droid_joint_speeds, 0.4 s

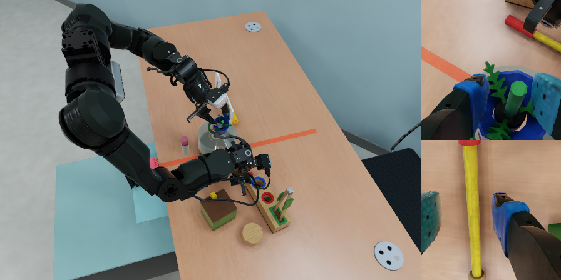R joints 33 21 -29 58 51 -12 -72, 327 -143 73, 8 26 -96, -8 -96 -27, 27. L joints -42 -29 64 105 -37 1 56, 310 -32 214, 46 -51 -73, -86 -48 -21, 24. Camera 122 -561 922, 15 55 -82, 96 -27 0

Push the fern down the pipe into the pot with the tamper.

[0.05, -0.17, -0.05, -0.39, -0.03, 0.14, 0.25, 0.76, -0.02, -0.23, -0.14, 0.42, -0.16, 0.06, 0.24, 0.74]
